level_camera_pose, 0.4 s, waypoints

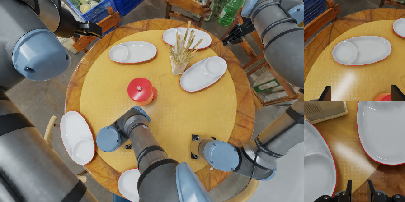R 433 670 545, -58 81 -9, 9 18 98, 26. L -251 354 341, 7 88 47, 99 -2 -11, 87. Camera 767, -6 97 23, 100 6 0
R608668386442581491509518598026 L437589335507588547599498489087

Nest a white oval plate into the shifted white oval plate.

R610669383448568449507564577027
